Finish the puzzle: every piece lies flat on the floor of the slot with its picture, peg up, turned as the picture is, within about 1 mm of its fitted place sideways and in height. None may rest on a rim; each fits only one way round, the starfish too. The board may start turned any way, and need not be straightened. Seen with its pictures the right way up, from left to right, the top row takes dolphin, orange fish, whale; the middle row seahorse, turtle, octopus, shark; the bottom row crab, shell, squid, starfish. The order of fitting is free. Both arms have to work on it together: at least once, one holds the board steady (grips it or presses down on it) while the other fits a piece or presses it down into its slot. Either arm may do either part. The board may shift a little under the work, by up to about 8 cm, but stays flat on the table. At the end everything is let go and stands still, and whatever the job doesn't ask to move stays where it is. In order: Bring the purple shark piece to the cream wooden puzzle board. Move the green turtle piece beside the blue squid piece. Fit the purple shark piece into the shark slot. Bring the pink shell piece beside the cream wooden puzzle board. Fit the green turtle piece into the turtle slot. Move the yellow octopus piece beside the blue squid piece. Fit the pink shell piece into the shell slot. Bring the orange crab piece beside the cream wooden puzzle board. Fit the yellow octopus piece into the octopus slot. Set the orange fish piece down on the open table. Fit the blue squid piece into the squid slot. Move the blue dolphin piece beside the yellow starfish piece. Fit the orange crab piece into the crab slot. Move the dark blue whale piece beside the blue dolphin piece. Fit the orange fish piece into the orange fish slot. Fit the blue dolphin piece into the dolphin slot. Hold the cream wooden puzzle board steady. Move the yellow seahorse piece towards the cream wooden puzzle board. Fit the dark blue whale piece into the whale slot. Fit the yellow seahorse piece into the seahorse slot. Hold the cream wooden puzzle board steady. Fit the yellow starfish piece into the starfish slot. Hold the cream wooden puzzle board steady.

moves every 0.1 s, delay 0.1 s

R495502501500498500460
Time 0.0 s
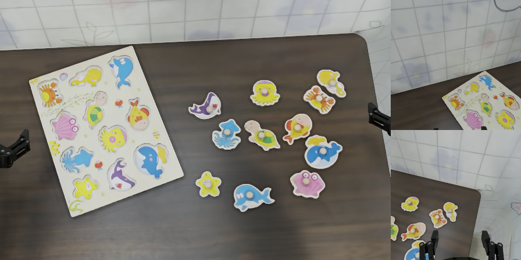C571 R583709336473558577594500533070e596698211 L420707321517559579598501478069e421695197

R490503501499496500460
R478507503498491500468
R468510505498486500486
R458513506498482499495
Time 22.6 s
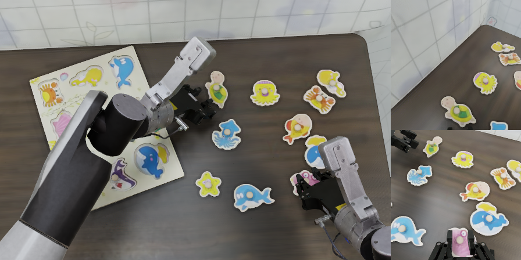C571 R552736308472571564591500541024e615684200 L504738350550572548569500428024e434686248

R503500495 L507494507
R500498498 L503494505
R499498500 L503493504
R498497501 L502493504
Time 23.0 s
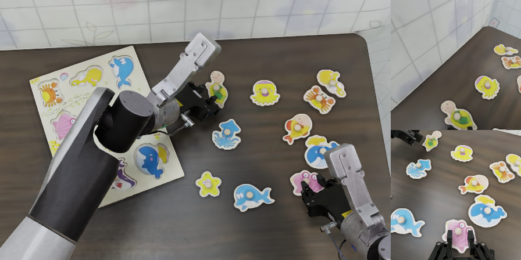C571 R553737306472572564591500541024e616682199 L505738351550572548570499428024e436686249

R498498501 L502493503
R498498501 L502493503
R498498501 L502495502
R499498501 L502497502
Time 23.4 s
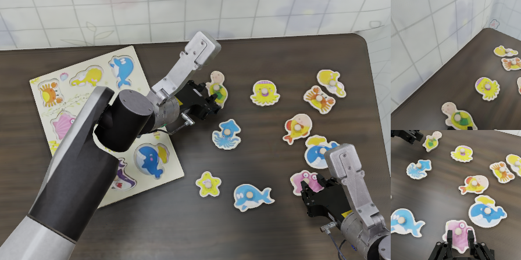C571 R553737306472572564591500541024e616682199 L505737351550571549570499428024e436686250

R499498501 L502498501
hold
hold
hold
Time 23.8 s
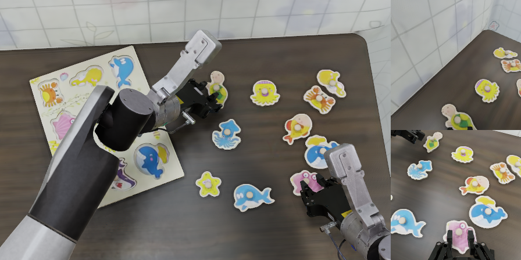C571 R553736306471571564591500541024e616682199 L506736351551571549570499428024e437685250

hold
R499501502 L503502503
R498503503 L506503506
R497507504 L509506509
R496509506 L510509511
R497510505 L509510509
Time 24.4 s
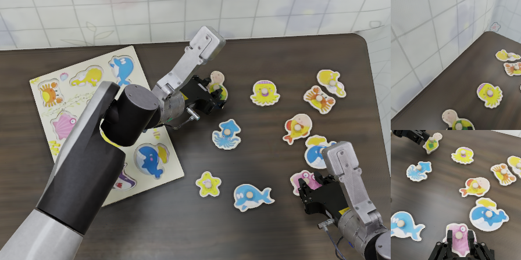C571 R552738308471571564591500541024e616683200 L508738355551571549570499429024e439685252

R498510504 L508510506
R499509502 L505509503
R499507501 L503507501
R499504499 L501504500
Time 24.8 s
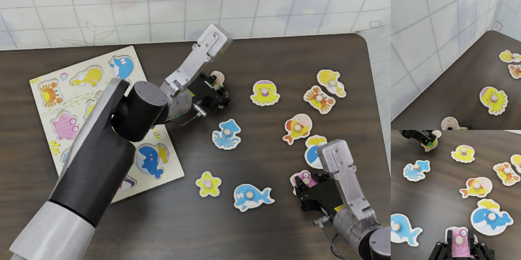C571 R551741309471571564591500541024e615684202 L511741357551571549570499429024e443683255

R500503499 L500503500
R500502499500499500482 L500502500500500501481
R500502499500499500482 L500501499500500501481
R501502499500500499489 L500500499500500500490
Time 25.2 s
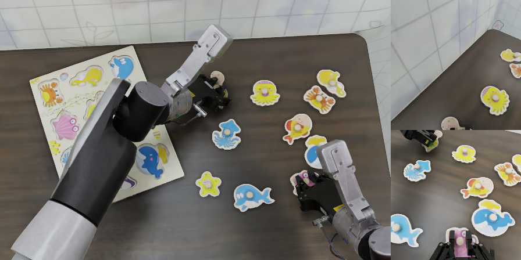C571 R551741310470571564591501541011e615684202 L511742357550571549570499429011e444683255

R501503498 L500500499500500500495
R500502498 L500501499500500500495
R500502498 L500501500500500500495
R500502498
R500502499
R500502499
R500502499
R500497499 L500495500
R500492499 L500489500
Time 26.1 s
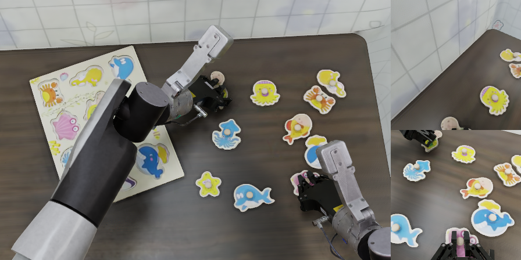C571 R551741309471571564591500541011e614685202 L511742357550571549570499429011e443683255

R496486503 L494483500501501500490e486495502
R492480509501502500490 L489481499501502500490e481494502
R479482520502504501490 L473487498501504501490
R467486526502504502490 L465491495500506500490
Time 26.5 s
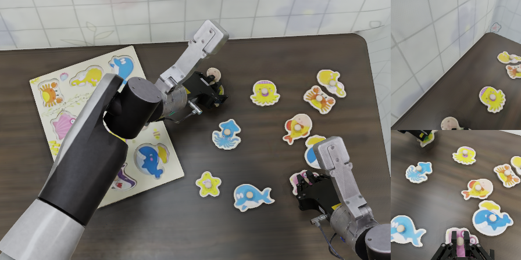C571 R547738311474573564592499539011e609689205 L507736356553571547567499426011e436681254

R455489534502505502490 L449497494500507501490
R449490539502507501490 L443498492501508500490
R444490540502507502490 L438500492500508501490
R444490540502506503490 L439500491500509501490
